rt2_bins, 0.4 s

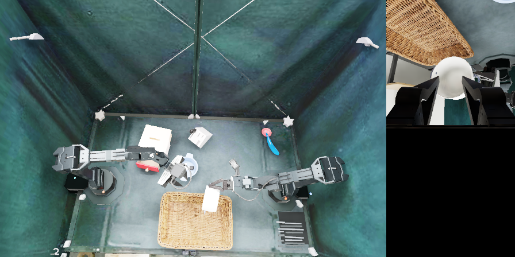R -28 -87 189, -4 99 -12, -30 10 95, 42. L -23 40 210, -38 -64 -66, 86 -51 0, 33. Camera -281 14 1317, 43 -1 -90, 4 -100 2

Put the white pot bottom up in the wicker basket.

0 115 127 112 76 151 129 255 148 136 104 142 107 77 71
